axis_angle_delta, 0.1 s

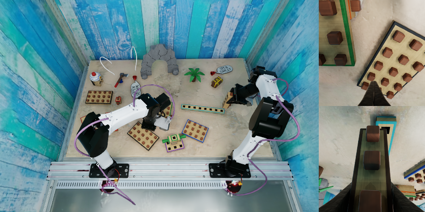R 350 -333 119, 13 45 -88, -99 14 -7, 32. L 212 95 96, 7 7 -100, -98 21 -5, 0. Camera -152 25 943, 49 2 -87, 0 -100 -2

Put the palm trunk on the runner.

right position: -1.3 0.8 -0.3; rotation: 0.59 0.81 0.00 4.5; gripper: 0.0
left position: 0.0 0.0 0.0; rotation: 0.43 -0.40 -0.81 0.1
